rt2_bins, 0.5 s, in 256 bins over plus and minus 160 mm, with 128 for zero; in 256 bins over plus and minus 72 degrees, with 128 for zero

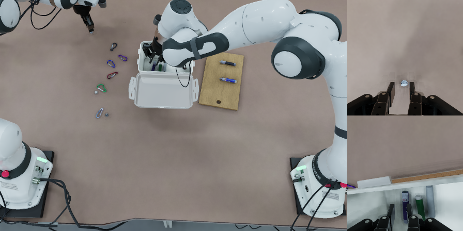R 457 86 48, 5 29 -96, -17 -94 -29, 23. L 640 388 33, 0 0 -100, -86 -51 0, 28. Camera -271 -11 1123, 41 1 -91, 3 -100 1

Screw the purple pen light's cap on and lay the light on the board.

0 130 129 121 126 128 129 188 129 128 125 128 128 128 174
